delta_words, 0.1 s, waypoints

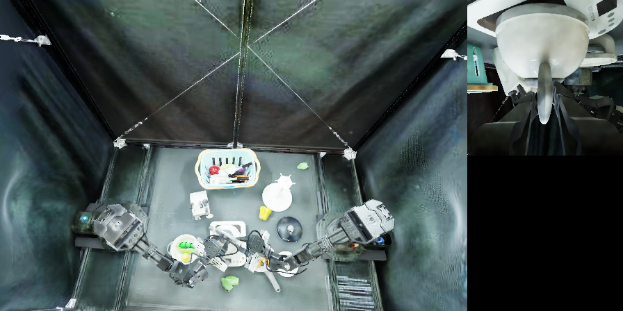R 57 1079 179, -80 45 41, -46 -1 -89, 15. L 6 1078 195, 55 40 73, -80 0 60, 19. Camera 1202, 3 89 46, 100 -4 0

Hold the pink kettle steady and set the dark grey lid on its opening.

R right 0 tipaway 0 close 15 L right 1 down 1 near 2 tipnear 1 close 19
